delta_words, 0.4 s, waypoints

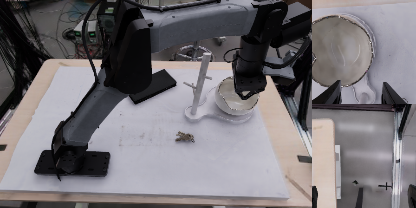R 624 244 479, 2 88 47, 100 1 -5, 98. L 247 400 383, 25 96 14, -10 17 -98, 45. Camera 563, 1 77 63, 100 -1 0

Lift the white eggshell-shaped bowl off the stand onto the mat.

L right 6 down 23 near 12 cw 5 tipleft 2 close 1
